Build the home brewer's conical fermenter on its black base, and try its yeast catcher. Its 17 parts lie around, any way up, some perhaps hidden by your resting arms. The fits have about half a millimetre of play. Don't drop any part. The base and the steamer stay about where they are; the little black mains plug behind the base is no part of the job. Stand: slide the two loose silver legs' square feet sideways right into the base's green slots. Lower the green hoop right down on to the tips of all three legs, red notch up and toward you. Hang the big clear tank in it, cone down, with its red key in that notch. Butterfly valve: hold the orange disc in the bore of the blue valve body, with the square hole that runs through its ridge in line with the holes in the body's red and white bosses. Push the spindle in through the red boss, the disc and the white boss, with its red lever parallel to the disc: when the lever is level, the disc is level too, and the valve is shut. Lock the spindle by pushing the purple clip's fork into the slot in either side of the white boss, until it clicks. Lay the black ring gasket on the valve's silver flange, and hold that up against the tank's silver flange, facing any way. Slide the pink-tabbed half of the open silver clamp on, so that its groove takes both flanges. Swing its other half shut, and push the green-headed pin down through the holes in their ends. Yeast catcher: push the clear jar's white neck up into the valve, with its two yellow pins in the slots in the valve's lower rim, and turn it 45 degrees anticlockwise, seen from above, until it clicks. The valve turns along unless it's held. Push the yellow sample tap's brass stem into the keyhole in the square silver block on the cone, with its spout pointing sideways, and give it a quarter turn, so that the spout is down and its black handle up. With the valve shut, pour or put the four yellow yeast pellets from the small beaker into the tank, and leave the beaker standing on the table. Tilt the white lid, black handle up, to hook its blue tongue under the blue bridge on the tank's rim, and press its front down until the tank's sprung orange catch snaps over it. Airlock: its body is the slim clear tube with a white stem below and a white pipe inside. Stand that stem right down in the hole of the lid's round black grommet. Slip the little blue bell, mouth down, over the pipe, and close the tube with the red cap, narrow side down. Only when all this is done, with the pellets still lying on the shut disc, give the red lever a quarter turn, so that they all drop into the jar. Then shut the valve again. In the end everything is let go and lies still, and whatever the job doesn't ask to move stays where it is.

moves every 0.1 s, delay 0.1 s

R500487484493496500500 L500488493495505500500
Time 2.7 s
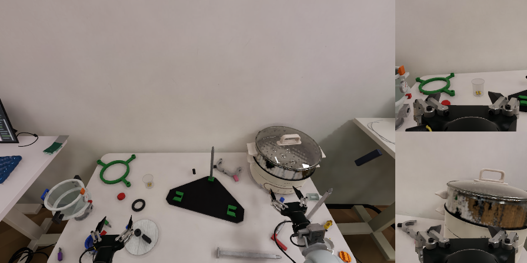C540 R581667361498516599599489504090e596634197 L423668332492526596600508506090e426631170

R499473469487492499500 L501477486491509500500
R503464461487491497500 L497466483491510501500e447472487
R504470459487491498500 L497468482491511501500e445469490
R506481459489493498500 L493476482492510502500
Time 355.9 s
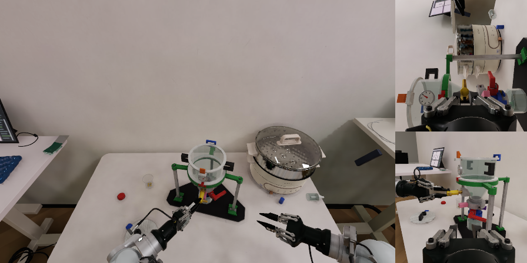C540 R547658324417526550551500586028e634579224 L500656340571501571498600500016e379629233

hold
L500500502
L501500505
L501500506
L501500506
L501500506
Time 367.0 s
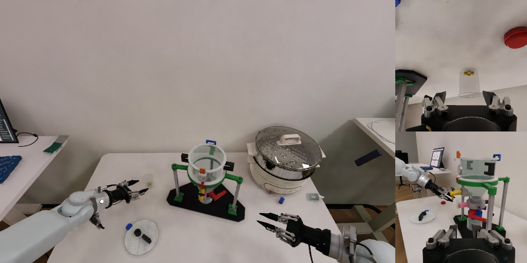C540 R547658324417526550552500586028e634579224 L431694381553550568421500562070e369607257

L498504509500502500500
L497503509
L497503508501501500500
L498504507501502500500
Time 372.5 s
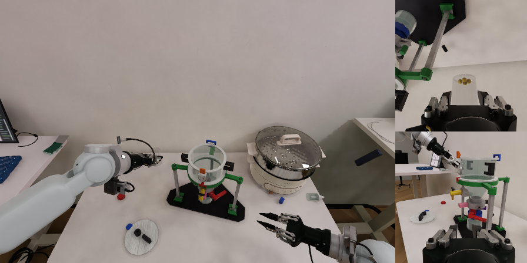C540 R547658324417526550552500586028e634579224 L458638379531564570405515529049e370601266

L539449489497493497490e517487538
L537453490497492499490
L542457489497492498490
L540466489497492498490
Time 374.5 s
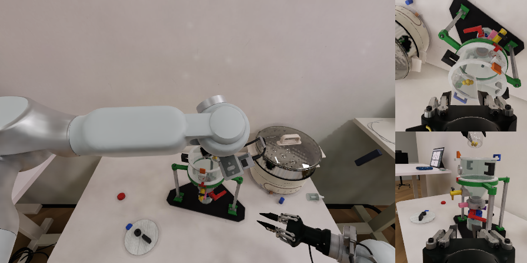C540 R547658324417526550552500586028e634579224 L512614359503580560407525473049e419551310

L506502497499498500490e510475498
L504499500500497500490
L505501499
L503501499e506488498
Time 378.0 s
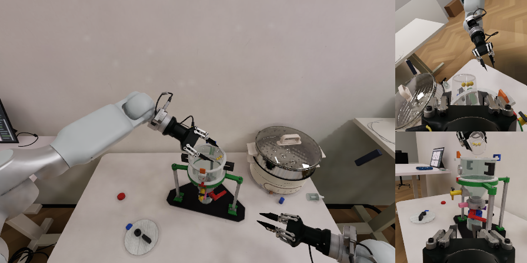C540 R547658324417526550552500586028e634579224 L514618358584549477453546425049e399581302

L496505504491500492490
L498504503494499495490
L499502502498499498490
hold
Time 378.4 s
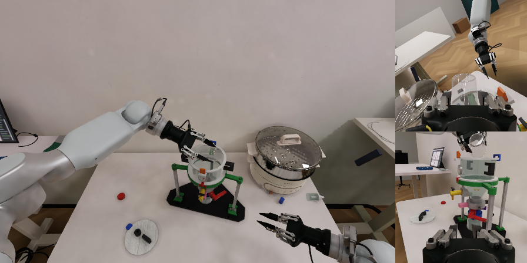C540 R547658324417526550552500586028e634579224 L513619359587541473456543421049e401584302

hold
hold
hold
hold
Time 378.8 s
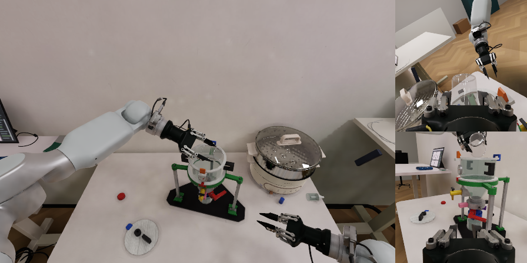C540 R547658324417526550552500586028e634579224 L513619359587540473456543421049e401584302

hold
hold
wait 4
L502500499505500506490
L503499498511500512490
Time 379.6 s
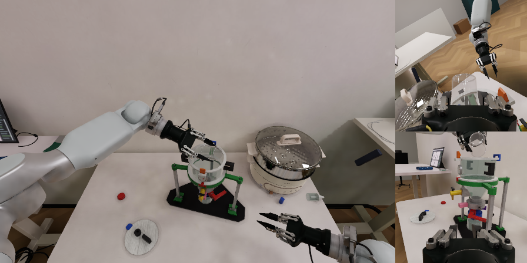C540 R547658324417526550552500586028e634579224 L513620359586544475455544422049e400582302

L505494495514501514490
L505494494514501513490
L504496493513501513490
L503496494513501514490
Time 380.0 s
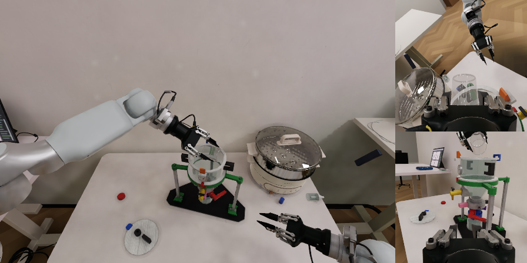C540 R547658324417526550552500586028e634579224 L514619358576563485447549431049e397574302

L504496495514502514490
L504495495514502514490
L504495495514501514490
L504494495514501514490
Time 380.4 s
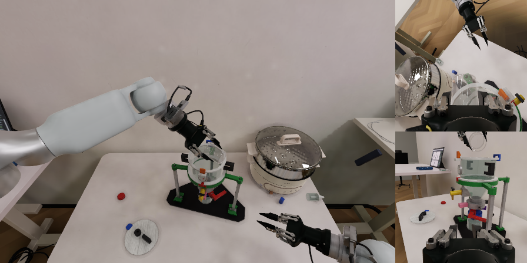C540 R547658324417526550552500586028e634579224 L515618358562578499437550441049e398565303

L504495495513501514490
L503496496513501514490
L502496497513501514490
L501496497513501514490
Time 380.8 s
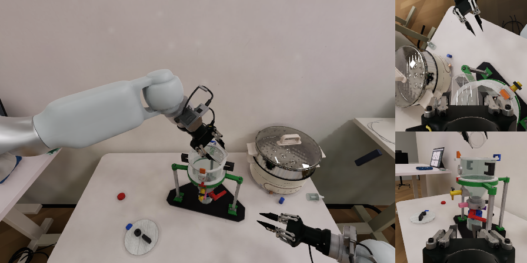C540 R547658324417526550552500586028e634579224 L516616357544588517426546451049e401554304

L493495500513501514490
L484494503513500514490
L473494508509498512490
L468495509506498510490
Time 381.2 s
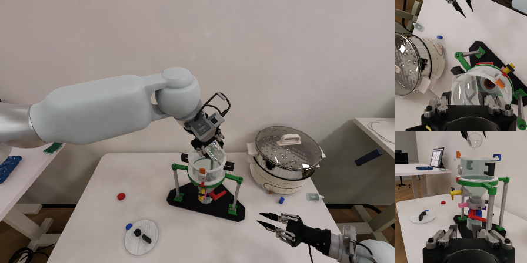C540 R547658324417526550552500586028e634579224 L510614358530591529419540457049e402548303

L463495512506497508490
L463497511506497508490
L463499510505497508490
L464500510505497507490
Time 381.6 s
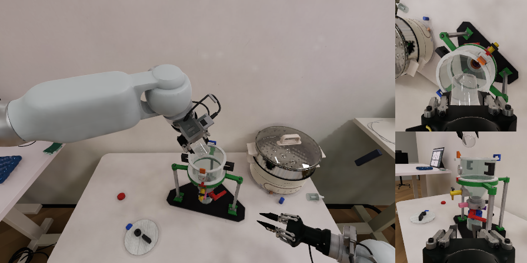C540 R547658324417526550552500586028e634579224 L496613363519591537417535457049e398543300

L463503511505497507490e488488488
L463507509505498507490e489488488
L464507510505498507490
L465511509504497507490
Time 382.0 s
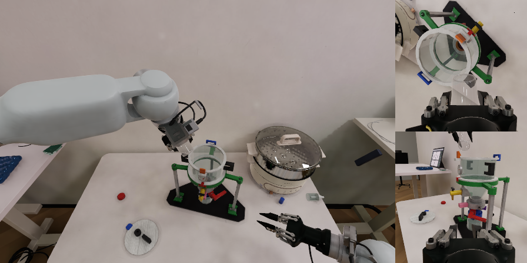C540 R547658324417526550552500586028e634579224 L481616367509589544416531456049e393541296

L466513509504497507490
L466515509504498507490
L468517509505498507490
L470521509505497507490
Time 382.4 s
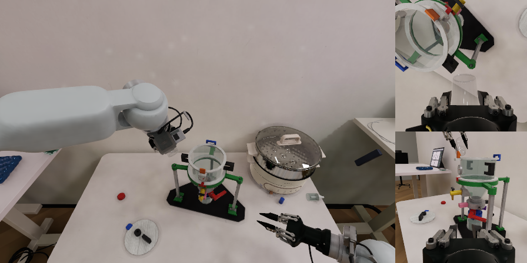C540 R547658324417526550552500586028e634579224 L468621371500586550414526455049e389541293

L471524507504497507490
L473526507503498507490
L474527508504498507490
L475528508504497506490
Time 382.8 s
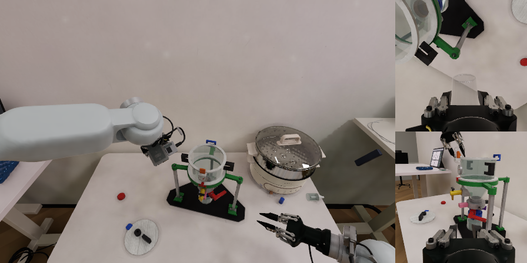C540 R547658324417526550552500586028e634579224 L457632376489582556414520454049e388544293

L476530506503497506490
L477531507503498506490
L479532507503498506490
L480533507504498506490
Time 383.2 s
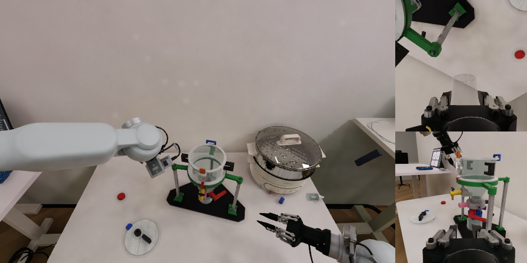C540 R547658324417526550552500586028e634579224 L449642378482578560414517452049e389548295

L482533508504498506490
L482534507503498506490
L483534507503498506490
L483535507503497506490
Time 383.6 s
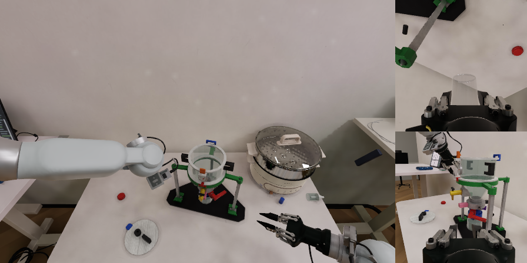C540 R547658324417526550552500586028e634579224 L443654382475573563414513451049e392555298

L484535507503497506490e508530509
L486534508504498507490e508534508
L487537507504497506490
L489536507504497506490
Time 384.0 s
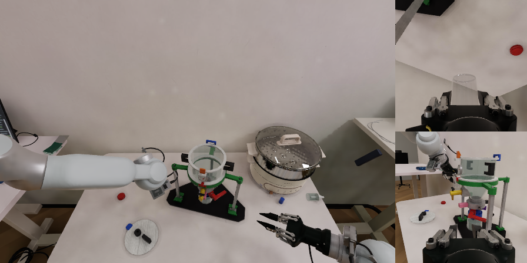C540 R547658324417526550552500586028e634579224 L438668385467567567415509449049e396565302

L488535509504497507490
L490535510504498507490e516540505
L492533509504498507490e514542502
L493525503502497504490
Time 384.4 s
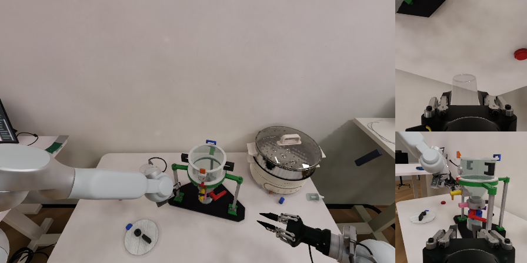C540 R547658324417526550552500586028e634579224 L434681389459559569416504447049e403577305

L498518505502498504490
L498514508503498504490
L498516505503498504490e509528497
L496513504503499504490e503528494
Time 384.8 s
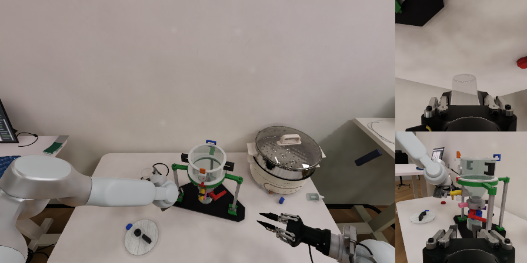C540 R547658324417526550552500586028e634579224 L434688391454554571416501445049e408587305

L497513502
L499509502501499502490
L500506504
L499506503502499502490e503518495
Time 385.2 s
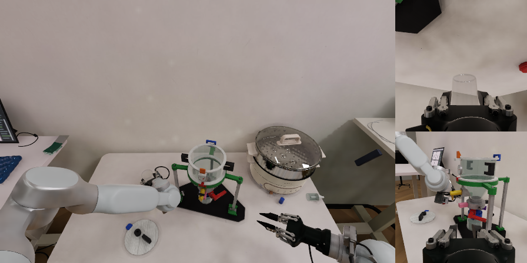C540 R547658324417526550552500586028e634579224 L434692391453553571417500444049e409593303

L498507503502499502490e502521493
L498510500500498501490
L499504501
L500499502
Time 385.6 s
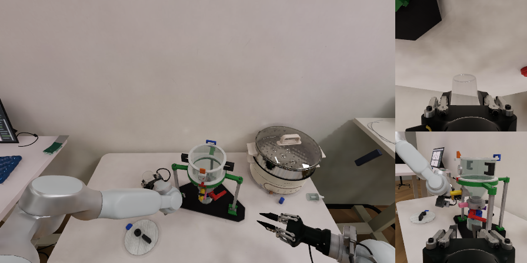C540 R547658324417526550552500586028e634579224 L434694392451551571417500444049e410598302

hold
hold
L499505501502500501490
L500510501503500501490
L500510499
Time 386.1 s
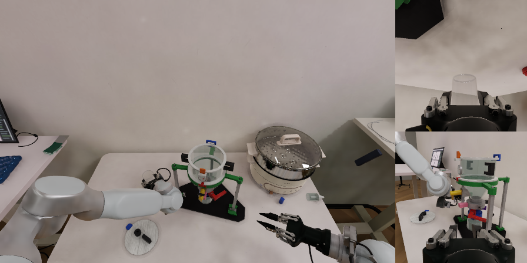C540 R547658324417526550552500586028e634579224 L434696393451549572418500443049e411600302

L499508500e498517491
L499506501e497518490
L497511497
L498509499
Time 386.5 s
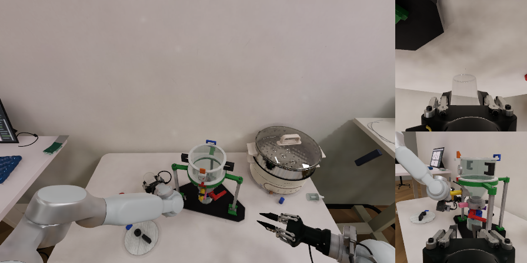C540 R547658324417526550552500586028e634579224 L433699392450549572418500443049e412605299

L500504501
L500505500e499514492
L500506501e499516490
L497507497
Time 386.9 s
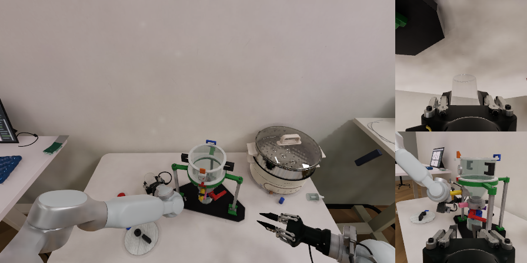C540 R547658324417526550552500586028e634579224 L434701393451548572417500444049e412608298

L498502499
hold
hold
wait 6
L499501499500500500514
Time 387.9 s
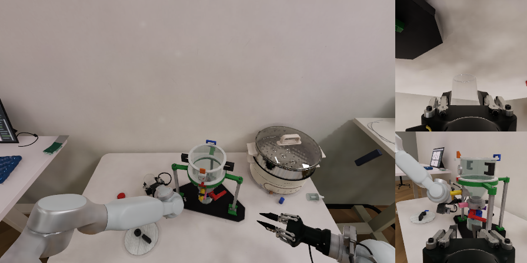C540 R547658324417526550552500586028e634579224 L434701393451548572417501444049e412610297

L499501499500500500514
L500501499500500500512
L501498501
L501498502
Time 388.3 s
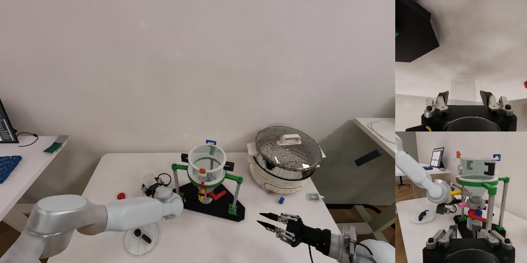C540 R547658324417526550552500586028e634579224 L433702392450549572418500443061e412610296

L501498502
L501498501
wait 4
L507493489
L514486478
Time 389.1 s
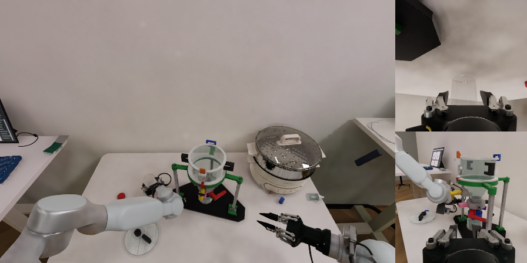C540 R547658324417526550552500586028e634579224 L433700391450548572418500443061e411609296

L517488480
L507493477e484505489
L496495471499502500500e475509482
L490499463497506499500
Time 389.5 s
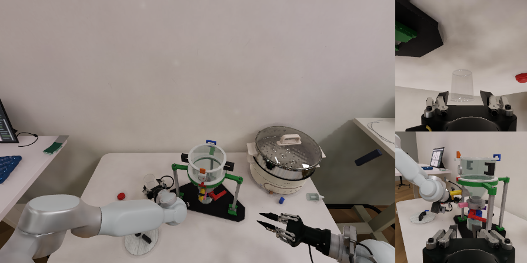C540 R547658324417526550552500586028e634579224 L436696382451547573417500444061e405608294

L492495464496510499500
L494495475497508500500
L498492476497511499500e465497474
L498489471496515499500e457493466
